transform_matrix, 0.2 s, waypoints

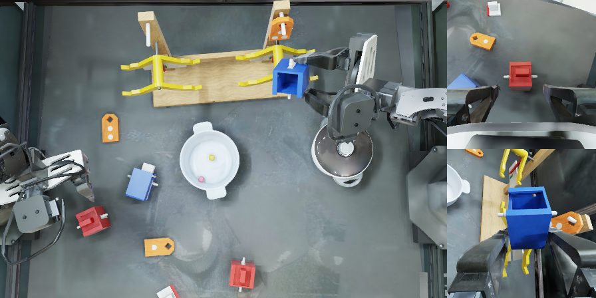R 192 -121 229, 32 83 -46, 78 4 62, 40. L -19 281 98, -52 -23 -82, -41 91 0, 59. Camera -2 -9 857, 12 1 -99, 1 -100 -1
right matrix: -0.533 0.783 0.321 0.192 0.557 0.039 0.829 -0.121 0.637 0.621 -0.457 0.229; gripper: 0.040
left matrix: -0.752 -0.409 -0.516 -0.019 -0.337 0.912 -0.232 0.281 0.566 -0.001 -0.824 0.098; gripper: 0.059

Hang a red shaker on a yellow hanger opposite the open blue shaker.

right matrix: -0.505 0.821 0.266 0.206 0.520 0.044 0.853 -0.133 0.689 0.569 -0.449 0.231; gripper: 0.000
left matrix: -0.753 -0.409 -0.516 -0.019 -0.336 0.913 -0.232 0.281 0.566 -0.002 -0.825 0.098
